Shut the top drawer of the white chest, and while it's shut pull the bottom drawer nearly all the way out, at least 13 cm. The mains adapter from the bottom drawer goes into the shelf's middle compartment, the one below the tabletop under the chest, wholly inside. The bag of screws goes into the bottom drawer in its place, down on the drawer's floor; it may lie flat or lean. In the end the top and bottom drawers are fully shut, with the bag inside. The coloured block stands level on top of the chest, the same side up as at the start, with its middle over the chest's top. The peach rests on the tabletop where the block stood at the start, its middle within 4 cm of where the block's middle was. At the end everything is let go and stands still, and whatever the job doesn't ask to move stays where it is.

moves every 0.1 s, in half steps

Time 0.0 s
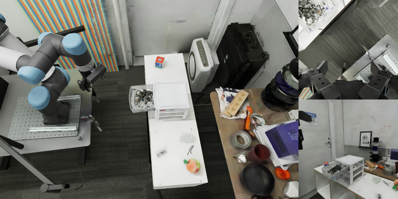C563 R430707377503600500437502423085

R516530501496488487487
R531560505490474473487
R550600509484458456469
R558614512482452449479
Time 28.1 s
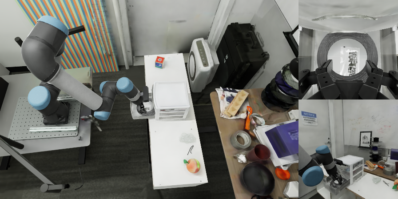C563 R490779380534594501504500400066

R480434497
R448408497501500493500
R424408495501498487500
R387440493502498475500
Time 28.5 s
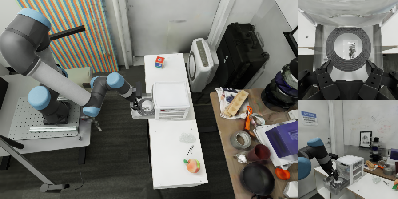C563 R480765380539592502505500400066

R373470491501498467500
R374522492502498466500
R392546493501498470500
R448572497501500482500
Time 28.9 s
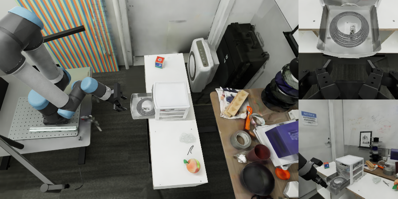C563 R459768379555583504506500400066

R493578499500500492500
R541554501
R554528502
R569502503
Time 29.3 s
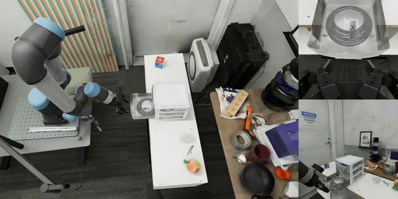C563 R465777379557582504506500400066

R572502503
R582500504
R588500504
R593500507
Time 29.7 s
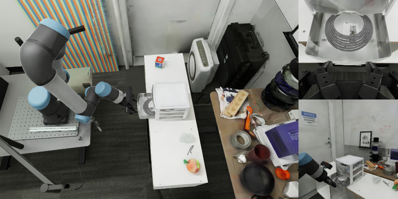C563 R480777380557582504506500400066

R593500507
R593502507
R592502506
R571502505
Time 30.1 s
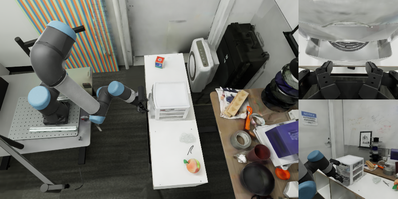C563 R496777381557582504506500400066

R552500503
R531502502
R527502501
R513502501
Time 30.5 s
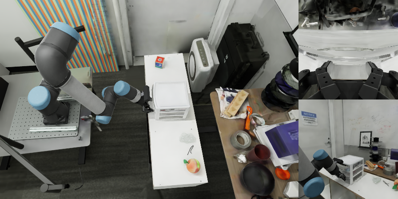C563 R503777381557582504506500400066

R507502501
hold
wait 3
R469484506
R437468511
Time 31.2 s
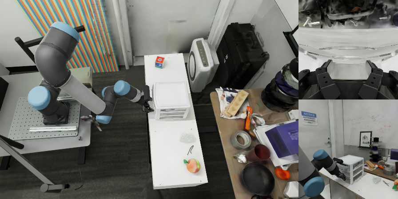C563 R500776382557582504507500400066

R422450549500504506505
R430444583499506513505
R458446621499510518510
R475450632499510521506
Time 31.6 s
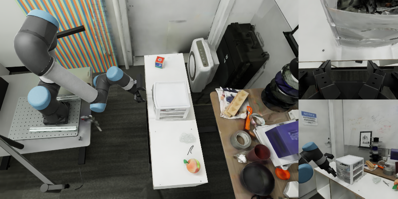C563 R489767397550587501502500400074

R496458641500512523510
R501458643502512524506
R518470643502516524507
R532476640502518524500
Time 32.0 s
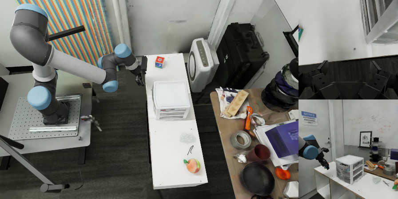C563 R490761423536593498494501400083

R553490635503520525500
R563498631505520527500
R571504628505520527500
R571506628505520524500
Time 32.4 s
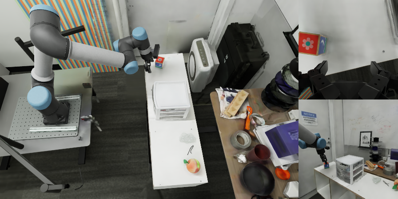C563 R502760447520598497481501402084

R573512623505520524500
R573520623505520524500
R559536591503514517500
R542548563503508508500
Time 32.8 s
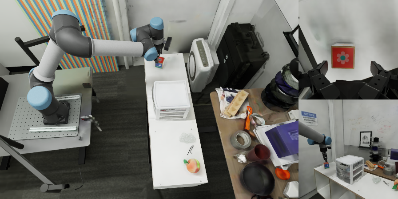C563 R514764466507600498470500404084

R519536524
R509514511
hold
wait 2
R501514501
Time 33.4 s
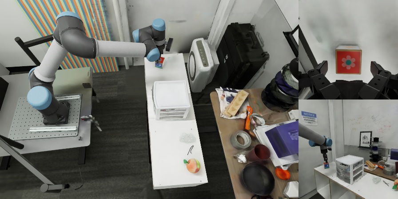C563 R515768468506600498470500405084

R501530501
R501540501
R499540501
R499536501
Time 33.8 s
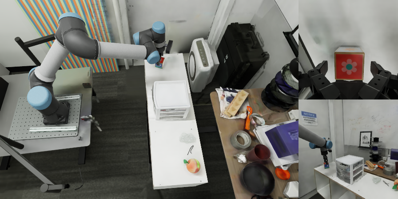C563 R516774469507600498470500405084

R497534500
R497526500
R497520500
R499512501499502501460
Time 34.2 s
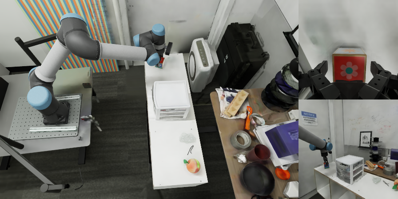C563 R516777469507600498470500405083

R499506501499500501460
R497502500500500500460
R499498499500500500460
R499500499500500500460
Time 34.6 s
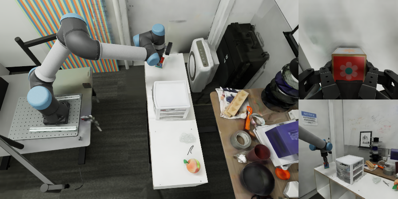C563 R515777469507600498469500405055

R499500499499500501460
R499502499500500500460
hold
hold
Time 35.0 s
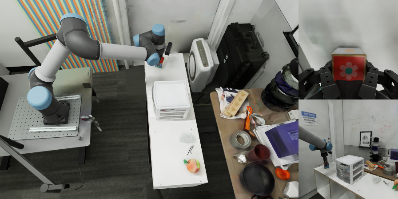C563 R515777469506600498469500405055

hold
hold
R500466494
R501430490
R507386473500498500490
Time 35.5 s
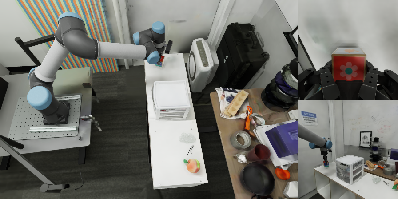C563 R515770468506600498470500405054

R509370459500496500490
R516368432500490500490
R519378415501488499490
R525394394501484499490
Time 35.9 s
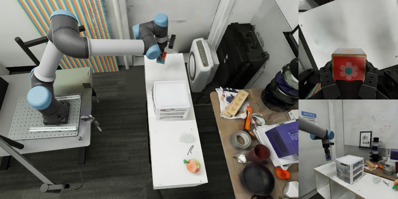C563 R518749456506600498475500403054

R525404385501482499490
R528412379499480499490
R528412379500480497490
R528416377501482499490
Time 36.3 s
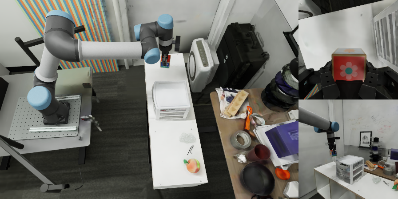C563 R522734434506600499487500401054

R524422372501484499490
R522440365500488500490
R519454360499492499490
R516474354
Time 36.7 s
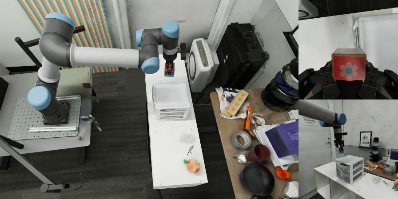C563 R526725410506600499495499400054

R511484354
R508500363
R508506371
R507528415
